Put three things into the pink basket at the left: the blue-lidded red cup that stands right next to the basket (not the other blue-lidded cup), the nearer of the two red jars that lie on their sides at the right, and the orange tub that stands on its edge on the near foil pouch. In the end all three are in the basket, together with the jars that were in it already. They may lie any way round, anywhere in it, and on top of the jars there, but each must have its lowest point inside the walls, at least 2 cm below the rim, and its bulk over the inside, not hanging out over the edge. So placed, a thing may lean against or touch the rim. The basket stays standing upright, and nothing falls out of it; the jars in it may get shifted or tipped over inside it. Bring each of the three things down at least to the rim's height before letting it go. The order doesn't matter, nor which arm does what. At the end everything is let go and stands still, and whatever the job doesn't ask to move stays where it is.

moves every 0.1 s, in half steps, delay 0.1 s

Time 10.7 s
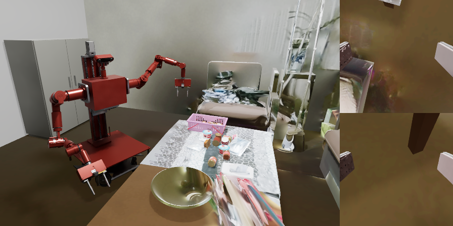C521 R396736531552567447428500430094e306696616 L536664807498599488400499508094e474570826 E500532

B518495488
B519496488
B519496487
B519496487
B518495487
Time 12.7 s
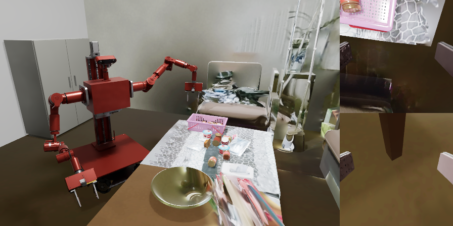C521 R385736506545567441420500439094e306696601 L558664762497599489402499521094e499570789 E500532

B519496488
B518495488
B518495488
B518495488
B518496487
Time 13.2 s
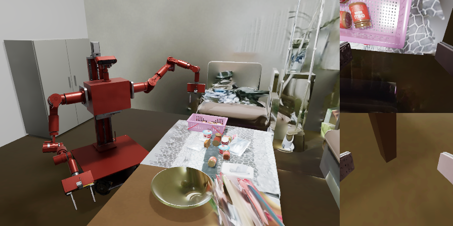C521 R382736500543567440419500442094e306696598 L563664750496599489403499524094e504570779 E500532

B519496487
B519496487
B519496488
B518496488
B518496488
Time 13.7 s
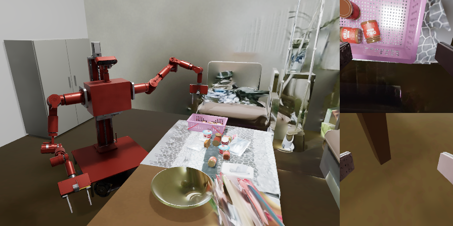C521 R379736494541567438417500445094e306696594 L567664739496599489404499527094e510570769 E500532

B518496488
B518496487
B519496487
B518495487
B519495488
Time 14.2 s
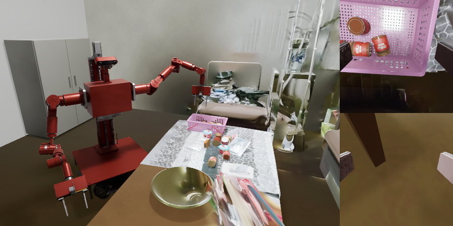C521 R375736487539567437415500447094e305696590 L572664726496599489405499530094e515570758 E500532

B518495488
B519496488
B518496488
B519496487
B518496487
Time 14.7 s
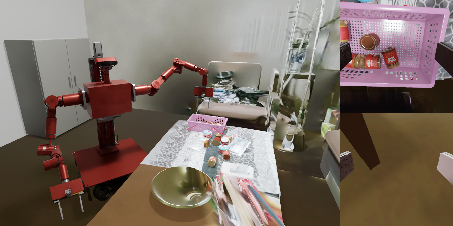C521 R371736482537567436414500450094e305696587 L575664715495599489405499533094e519570749 E500532

B519496487
B518496488
B514497492
B509498495
hold
